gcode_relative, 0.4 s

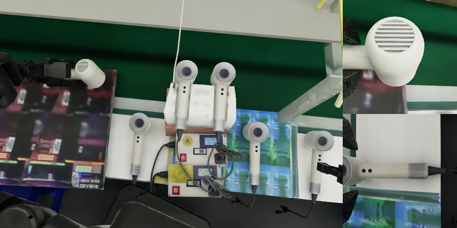R 517 -459 142, 33 10 -94, -34 94 -2, 68. L 417 527 175, 46 -17 -87, -84 -39 -37, 39. Camera 173 5 1148, 26 12 -96, 43 -90 0

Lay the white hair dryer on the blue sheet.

T1 G91 G1 X0.0 Y0.0 Z0.0 A0.0 B0.0 C0.0 S68.0
T2 G91 G1 X-75.1 Y-50.7 Z57.6 A-17.6 B0.3 C3.3 S0.0
